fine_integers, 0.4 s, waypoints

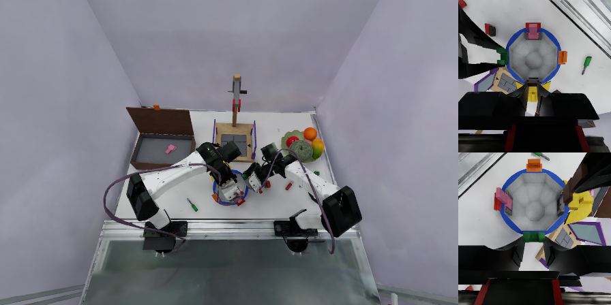R 218 -80 124, -11 74 -67, 67 55 50, 44. L 189 30 183, -10 -29 -95, -53 83 -20, 19. Camera -132 25 973, 50 -2 -87, -1 -100 2
21810,-8030,12356,-8756,-24099,-10088,4402,18892,3004,18272,7857,-28326,3875,1949

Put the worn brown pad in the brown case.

21708,-8046,12339,-8755,-24065,-10051,0,17681,18332,19656,14047,-27927,915,0
